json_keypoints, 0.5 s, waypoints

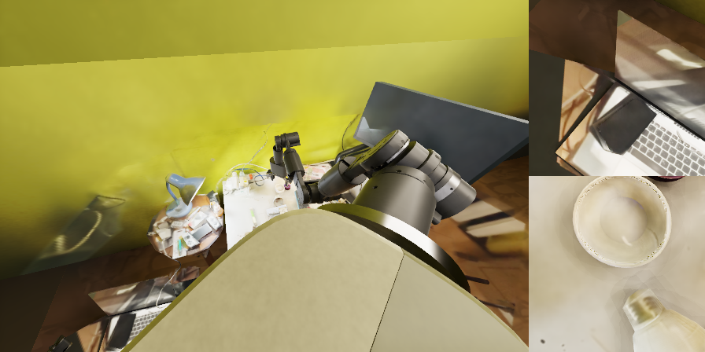R 505 -645 83, 4 -21 -98, -98 -21 0, 78. L 596 409 98, 74 1 -68, 1 -100 0, 78. Base. Head -49 46. Camera 98 -46 876, 46 -52 -72, -75 -67 0
{"right": {"points": [500.0, -619.9, 200.2, 553.0, -634.3, 82.9, 457.5, -654.8, 82.9]}, "left": {"points": [507.4, 407.4, 178.5, 596.4, 359.8, 97.3, 595.4, 457.4, 97.7]}, "base": [0.0, 0.0, 0.000], "head": [-0.851, 0.799]}

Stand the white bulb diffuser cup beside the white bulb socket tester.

{"right": {"points": [500.8, -618.0, 144.5, 553.1, -633.4, 27.0, 457.6, -653.3, 27.6]}, "left": {"points": [507.4, 407.4, 178.5, 596.3, 359.9, 97.3, 595.4, 457.4, 97.7]}, "base": [-0.2, 0.1, -0.001]}
